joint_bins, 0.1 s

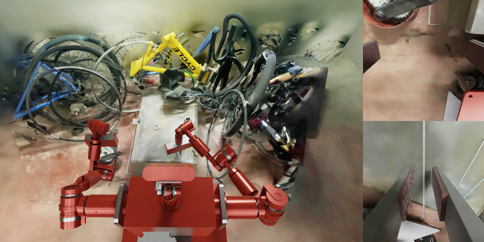R joints 162 -114 -131 -28 30 94 20, 430 -13 29, 6 2 -100, 36 -93 0, 19. L joints -122 -88 103 -111 -14 141 -22, 391 414 137, -1 0 -100, 4 -100 0, 94. Camera -190 -42 1325, 56 1 -83, 1 -100 0

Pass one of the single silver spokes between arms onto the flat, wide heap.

128 128 128 129 128 127 128 54 128 128 128 128 128 128 128 254
